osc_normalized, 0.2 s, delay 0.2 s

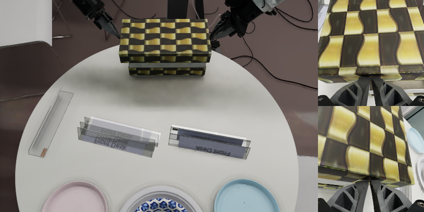R 354 -211 191, 46 62 -64, 82 -2 57, 0. L 368 86 196, 6 -64 -77, -100 2 -9, 0. Camera 964 -94 803, -50 1 -87, 2 100 0

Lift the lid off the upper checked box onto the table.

[0.167, -0.033, -0.005, 0.000, 0.000, 0.000, 1.00, 0.173, -0.031, -0.003, 0.007, 0.005, -0.006, 1.00]
